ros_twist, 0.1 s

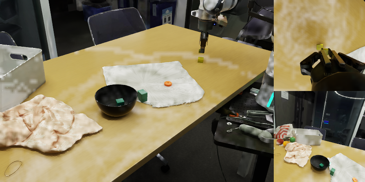R 369 -174 80, -2 2 -100, -18 98 3, 25. Camera 122 1175 606, 37 -78 -51, -90 -43 0

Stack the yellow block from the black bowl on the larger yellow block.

twist: {linear: {x: -0.007, y: -0.030, z: -0.047}, angular: {x: 0.00, y: 0.00, z: 0.00}}
gripper: {position: 0.000}
